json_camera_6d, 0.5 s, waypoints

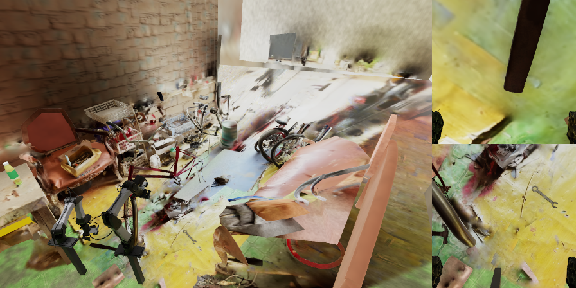R -573 412 1655, 6 50 86, 99 10 -13, 94. L -1236 910 2069, 5 83 56, 0 56 -83, 94. Camera 2013, 0 -85 -53
{"right": {"position": [-0.573, 0.412, 1.655], "rotation": [0.150, -0.859, 0.490, 0.987, 0.099, -0.128], "gripper": 0.094}, "left": {"position": [-1.236, 0.910, 2.069], "rotation": [0.999, -0.038, -0.031, -0.004, 0.561, -0.828], "gripper": 0.094}}

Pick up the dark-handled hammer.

{"right": {"position": [-0.573, 0.412, 1.655], "rotation": [0.150, -0.859, 0.490, 0.987, 0.099, -0.128], "gripper": 0.094}, "left": {"position": [-1.234, 0.965, 2.085], "rotation": [0.990, 0.062, -0.123, -0.137, 0.525, -0.840], "gripper": 0.094}}
